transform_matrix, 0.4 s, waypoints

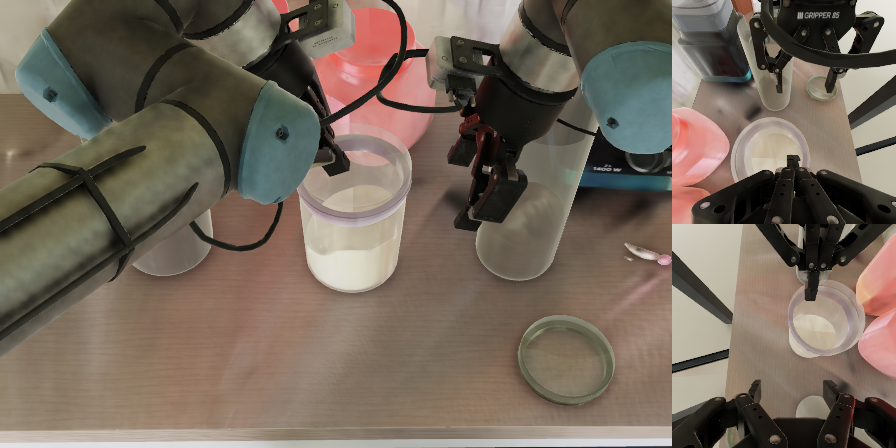R 569 -121 182, 0 27 -96, 100 0 0, 76. L 594 2 199, 0 -43 -90, -100 0 0, 0. Camera 12 0 861, 61 0 -79, -1 -100 -1
right matrix: 0.003 1.000 -0.004 0.569 0.963 -0.002 0.269 -0.121 0.269 -0.005 -0.963 0.182; gripper: 0.076
left matrix: 0.001 -1.000 -0.001 0.594 -0.902 0.000 -0.432 0.002 0.432 0.001 -0.902 0.199; gripper: 0.000

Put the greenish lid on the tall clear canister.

right matrix: -0.003 1.000 -0.002 0.542 0.960 0.004 0.279 -0.132 0.279 -0.001 -0.960 0.180
left matrix: -0.001 -1.000 0.000 0.572 -0.902 0.001 -0.432 -0.015 0.432 0.000 -0.902 0.199; gripper: 0.017
